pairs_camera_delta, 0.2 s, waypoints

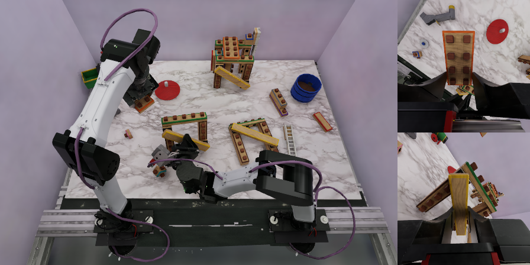R -57 27 805, -36 -78 52, 57 -62 -53, 31. L -197 -114 744, -35 10 93, 71 -63 33, 63. Camera 848, 0 -48 -88

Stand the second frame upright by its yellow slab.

R: position x=-39 y=-11 z=+4 rotation rx=+2.1 ry=-6.0 rz=-9.6 grip=-31 | L: position x=+0 y=+0 z=+0 rotation rx=+0.0 ry=+0.0 rz=+0.0 grip=-41
